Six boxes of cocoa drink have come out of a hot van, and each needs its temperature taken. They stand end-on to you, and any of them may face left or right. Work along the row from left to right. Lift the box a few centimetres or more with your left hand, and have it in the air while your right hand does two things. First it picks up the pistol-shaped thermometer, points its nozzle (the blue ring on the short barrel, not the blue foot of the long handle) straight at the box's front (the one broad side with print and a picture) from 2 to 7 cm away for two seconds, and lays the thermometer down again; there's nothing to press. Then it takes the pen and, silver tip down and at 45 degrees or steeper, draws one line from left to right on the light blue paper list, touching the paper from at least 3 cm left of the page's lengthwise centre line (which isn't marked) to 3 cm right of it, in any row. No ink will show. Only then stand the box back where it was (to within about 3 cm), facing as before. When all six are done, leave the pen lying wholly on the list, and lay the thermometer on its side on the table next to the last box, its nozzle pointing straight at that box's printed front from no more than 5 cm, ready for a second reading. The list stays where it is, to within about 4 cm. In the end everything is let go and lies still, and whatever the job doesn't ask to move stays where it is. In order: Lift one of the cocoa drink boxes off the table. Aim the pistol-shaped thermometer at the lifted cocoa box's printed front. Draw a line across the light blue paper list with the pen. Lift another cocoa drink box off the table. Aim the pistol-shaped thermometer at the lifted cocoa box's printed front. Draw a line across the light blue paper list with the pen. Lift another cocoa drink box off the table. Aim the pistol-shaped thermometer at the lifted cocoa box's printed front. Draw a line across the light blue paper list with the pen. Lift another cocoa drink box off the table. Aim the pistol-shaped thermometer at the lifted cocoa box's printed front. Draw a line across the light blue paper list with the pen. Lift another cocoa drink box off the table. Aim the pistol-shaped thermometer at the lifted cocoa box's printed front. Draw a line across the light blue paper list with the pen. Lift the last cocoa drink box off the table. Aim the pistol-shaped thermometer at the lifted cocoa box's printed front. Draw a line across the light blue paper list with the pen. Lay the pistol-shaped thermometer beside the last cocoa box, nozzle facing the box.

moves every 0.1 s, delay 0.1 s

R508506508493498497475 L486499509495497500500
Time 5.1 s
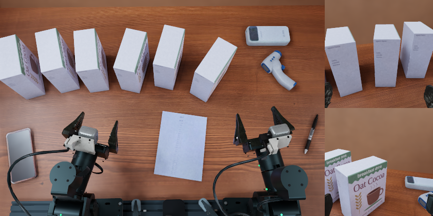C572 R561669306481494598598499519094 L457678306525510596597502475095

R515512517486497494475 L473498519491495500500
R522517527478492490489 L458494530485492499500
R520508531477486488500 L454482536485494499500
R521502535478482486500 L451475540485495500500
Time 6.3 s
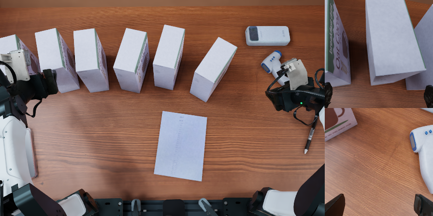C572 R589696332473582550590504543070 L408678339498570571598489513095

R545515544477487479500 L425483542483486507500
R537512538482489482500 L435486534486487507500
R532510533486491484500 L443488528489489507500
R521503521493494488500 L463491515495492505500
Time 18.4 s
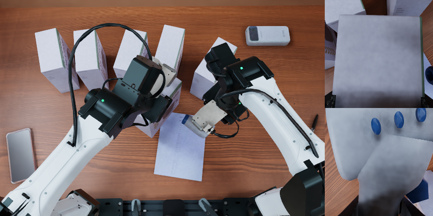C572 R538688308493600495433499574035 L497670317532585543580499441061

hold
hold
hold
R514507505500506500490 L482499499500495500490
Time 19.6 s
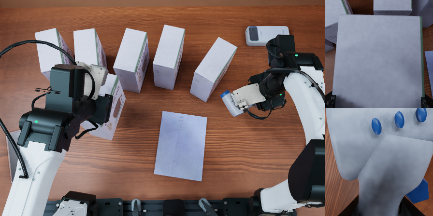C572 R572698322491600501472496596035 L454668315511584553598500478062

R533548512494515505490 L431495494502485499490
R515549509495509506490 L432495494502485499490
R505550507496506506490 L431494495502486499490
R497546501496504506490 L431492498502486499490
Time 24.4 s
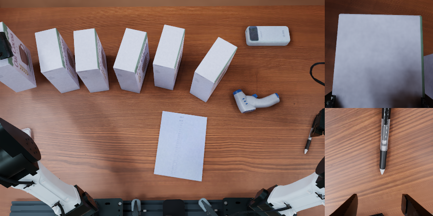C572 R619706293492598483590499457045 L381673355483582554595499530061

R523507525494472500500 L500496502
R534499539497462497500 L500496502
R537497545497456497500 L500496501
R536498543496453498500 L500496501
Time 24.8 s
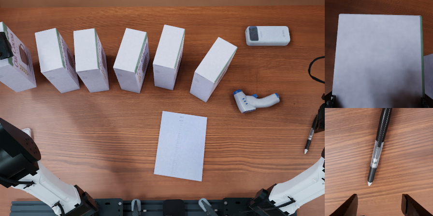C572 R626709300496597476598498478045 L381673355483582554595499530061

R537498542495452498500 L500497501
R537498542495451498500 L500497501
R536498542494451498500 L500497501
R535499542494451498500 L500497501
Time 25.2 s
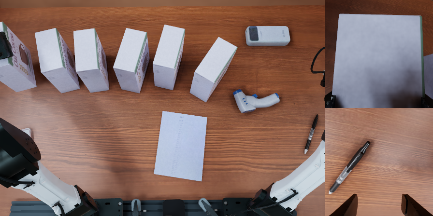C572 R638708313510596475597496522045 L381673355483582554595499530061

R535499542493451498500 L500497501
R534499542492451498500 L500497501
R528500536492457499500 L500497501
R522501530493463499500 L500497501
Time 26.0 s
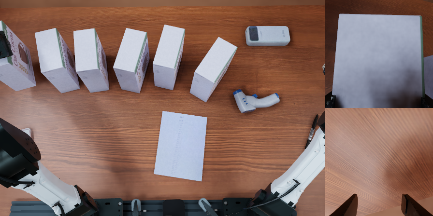C572 R654707331527594480563498578045 L381672356483582555595499530061

R500502507499495499500
R499502507499496499500
R499503507499496499500
R499503506499496499500
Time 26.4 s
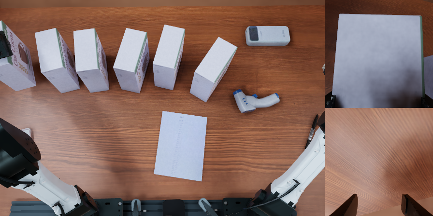C572 R654707331527594480562499579045 L381672356483582555595499530061

R499503507499496499500
R499503506499497499500
R499503506499497499500
R499503507499497499500
R499503507499497499500
R493503499500504500500
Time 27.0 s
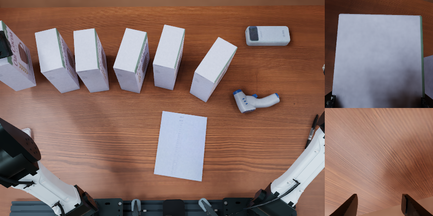C572 R654707331528594480561499579045 L381672356483582555595499530061

R486504491501511500500
R477505479501522501500
R471497472504530500500
R470486473508536497500
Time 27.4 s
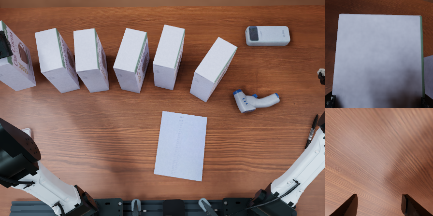C572 R650713325521594472570505571045 L381672356483582555595499530061

R470482473510539496500
R470486473510540496500
R469492472509541497500
R470494470509541498500
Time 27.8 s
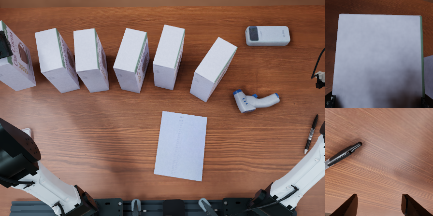C572 R639710314513594468591502542045 L381672356483582555595499530061

R471494469509542498500
R471493469509542499500
R470494470508542499500
R470495471508541499500
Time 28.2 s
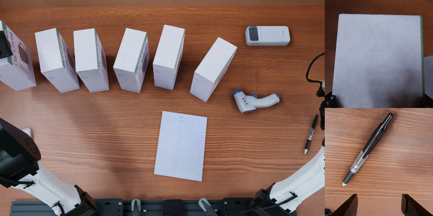C572 R630710301502595469600499503045 L381672356483582555595499530061

R470496472507540499500
R474496478507534499500
R479496484506529499500
R487497494505519499500
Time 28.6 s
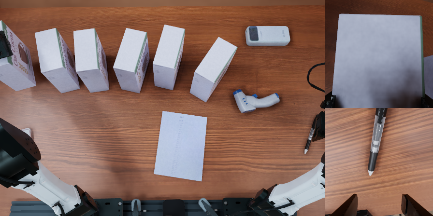C572 R621709290492596473594498467045 L381672356483582555595499530061

R493497500504511500500
R496498503504506500500
R498498502504504499500
R498498502503503499500
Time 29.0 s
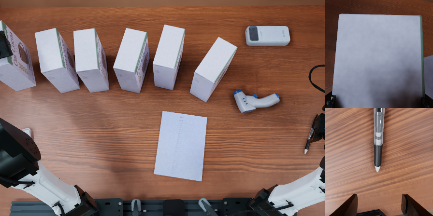C572 R619709289490596476590499456045 L381672356483582555595499530061

R498497502503502499500
R499496502503502499500
R499496502503501499500
R499496503503501499500
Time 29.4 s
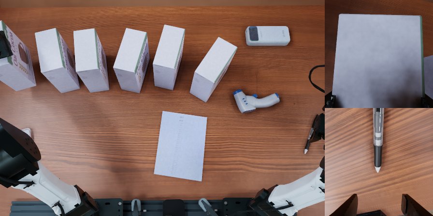C572 R619709289489596476590499455045 L381672356483582555595499530061

R499497503503501499500
R499497503503501499500
R500497503503501499500
R500497503503501499500
R499513506504501499500
R499530509504501500500
R495537507503502502500
R490540503500502505500
R488538502499501506500
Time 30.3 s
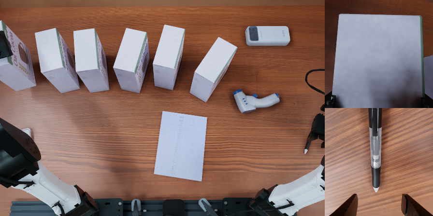C572 R621717291492598480589498455045 L381672356483582555595499530061

R489535503500501505500
R491524502500501504460
R491514500500501503460
R489512500500501504478
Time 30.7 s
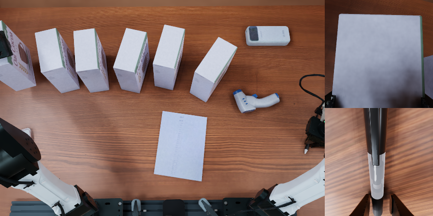C572 R621724292491598480589499454016 L381672356483582555595499530061

R488510502500500505490
R488510501500501505491
R489510500500501504491
R491491500500501504491
R493473499499500504491
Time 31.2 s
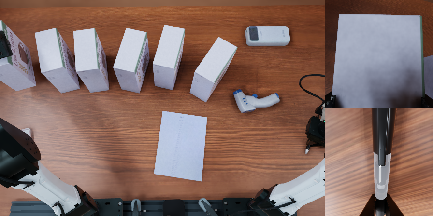C572 R620724292491598480589499454010 L381672356483582555595499530061

R495456501501499502491
R504443510506497497491
R493450511512489500491
R480465507514482504491
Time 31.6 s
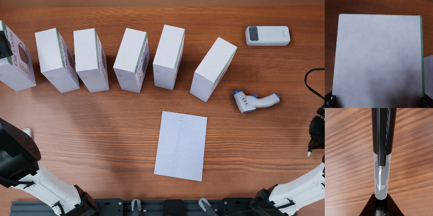C572 R617713288485596476589502454010 L381672356483582555595499530061

R459482501516474512491
R441492495516468518491
R433496494517464522491
R432496496519463523491
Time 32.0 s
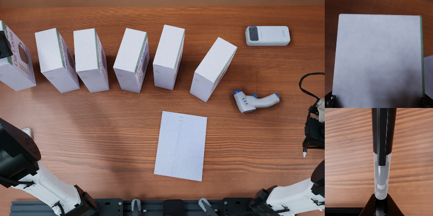C572 R606707287480597484596516476010 L381672356483582555595499530061

R431496496520463523491
R430495495520463524491
R430495494520463524491
R430494493520464524491
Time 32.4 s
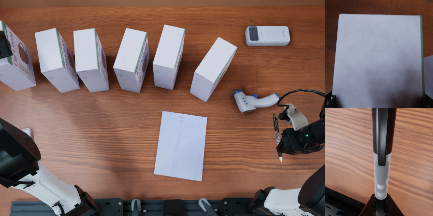C572 R585707284464593488592538514010 L381672356483582555595499530061

R430494493520465525491
R430494492520465525491
R430494492520466526491
R430493492520467526491
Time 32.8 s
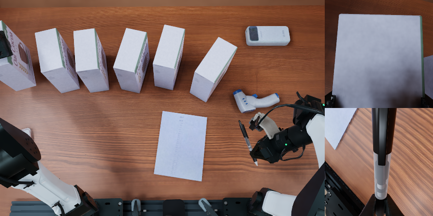C572 R564706281449585485569551552010 L381672356483582555595499530061

R430492494520468527491
R430491493519468527491
R430491494517469527491
R430490494516469527491
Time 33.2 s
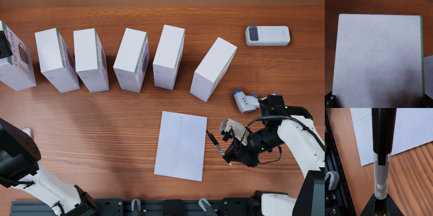C572 R543706280438575479532549581010 L381672356483582555595499530061

R431491495513469527491
R432491495511469527491
R432488501512469527491
R431485507515469528491
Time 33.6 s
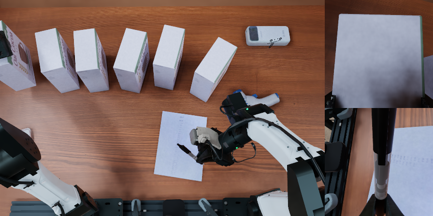C572 R522706277433565465490540591010 L381672356483582555595499530061

R435489508514471526491
R439494507513472524491
R454506508509480519491
R466515509507486516491
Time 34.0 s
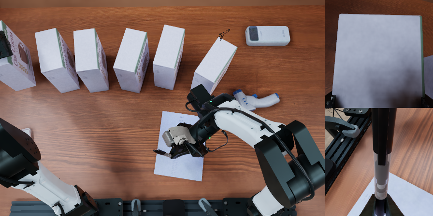C572 R503707280433557452456523587010 L381672356483582555595499530061

R480510506503492511491
R487501502501495508491
R489493502502497508491
R489492501502498507491
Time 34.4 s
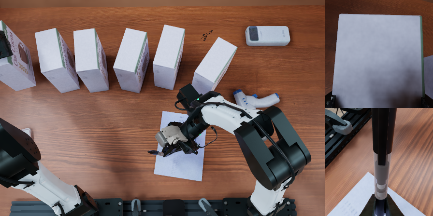C572 R499712282434554448449517584010 L381672356483582555595499530061

R490493500501498506491
R491493500501498506491
R491493500500498506491
R491493500500498506491
R491493500501498506491
R491493501501498506491
R491494500501498505491
R491494501501498505491
R491493500501498505491
R491493501501498505491
R489500500500498506491
R487506499500497507491
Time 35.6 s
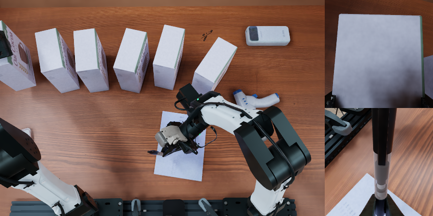C572 R499711282433554449448516584010 L381672356483582555595499530061

R487512496499496507491
R488514493497496507491
R489514492497496507491
R489513491497496507491
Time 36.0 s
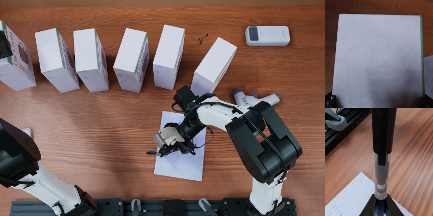C572 R496716282432552447446514583010 L381672356483582555595499530061

R503512490500500506491
R517512489503503504491
R530512487503506500491
R538512486502508496491
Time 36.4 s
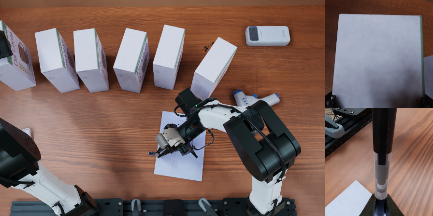C572 R496715282425543450447506585010 L381672356483582555595499530061

R539512490502510495491
R539511492503511495491
R538511493503512494491
R538511494502513494491
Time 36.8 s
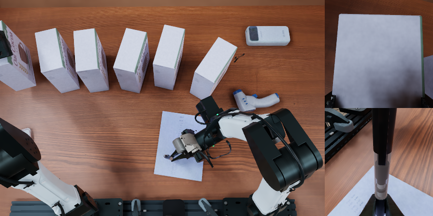C572 R507715279418541460458506591010 L381672356483582555595499530061

R537511495501515493491
R537511496500516493491
R535511496499515493491
R532511497498515493491
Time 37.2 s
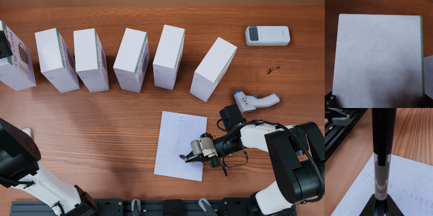C572 R518715279412541475476507597010 L381672356483582555595499530061

R522510497500509493491
R513510495501503493491
R508494496501500492491
R508477497501501492491
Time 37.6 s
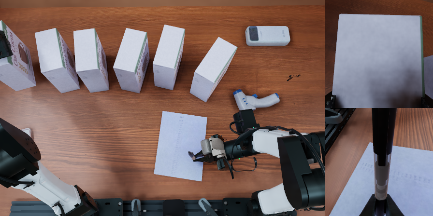C572 R523715279411543484487511599010 L381672356483582555595499530061

R505473505501506484491
R499474515501511479491
R497486517495518472491
R498497514488524468491
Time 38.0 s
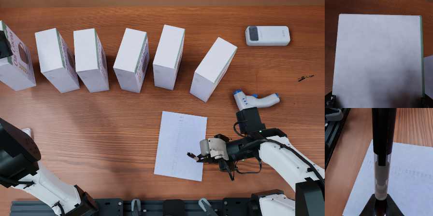C572 R525708279419558488493510599010 L381672356483582555595499530061

R498504514486528466491
R498505515487530465491
R497504517489531465491
R497503518490531465491
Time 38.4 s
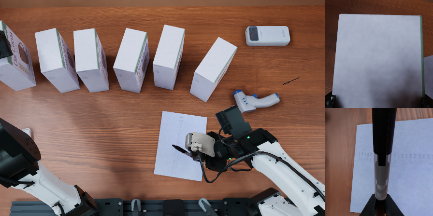C572 R523709280443582492518522596010 L381672356483582555595499530061

R497504518491530466491 L500514500
R496503518493529466491 L500527500
R495502518495528467491 L501538498
R493502518496527468491 L504543493495500497490
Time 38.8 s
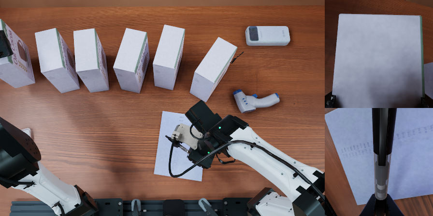C572 R523711282477597489549521585010 L379675357482580557595500530061

R492503517497526470491 L504535494497500498490
R491504515498524472491 L503528496
R491514513500518480491 L503527495497500498490
R492523511502513487491 L503526495497500498490
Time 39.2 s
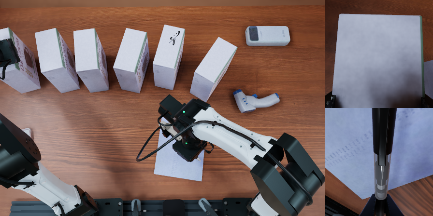C572 R522713284507598481572508569010 L380683357482581557595500530062

R495528507503508493491 L503521496497500498490
R494528506503504497491 L504519495497500498490
R496518503502502498491 L503517495497500498490
R500511497 L503516494497500498490
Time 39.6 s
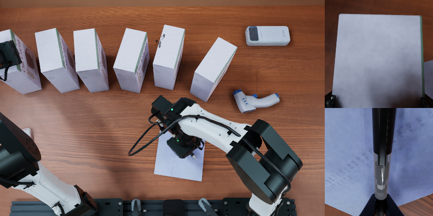C572 R521721287513598482578501563010 L380685357482580557595500530062

R501507496 L503515495497500498490
R501506496 L503514495497500498490
R501506496 L503514496497500498490
R501506496 L503514496497500498490
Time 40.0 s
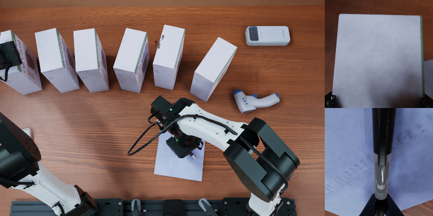C572 R521722287513597482579501562010 L380686357482581557595500530061

R501505496 L503514496497500498490
R501505496 L503514496497500498490
R501506496 L503514496497500498490
R501506496 L503513496497500498490
R501505496 L502511497
R501505496 L501507498
R501506496 L500507498
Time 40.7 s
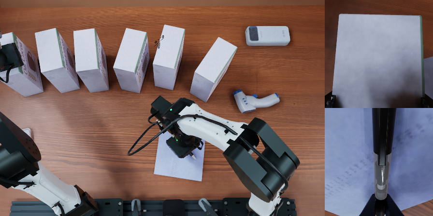C572 R521722287513597482579501562010 L380687356483581555595499530061

R501506496 L501507499
R501506496 L501507499
R501505496 L501507499
R501505496 L500506499
R501505497 L501506499
R501504497 L501506499
R501504497 L501506499
R501504497 L500506499
R501504497 L500505500
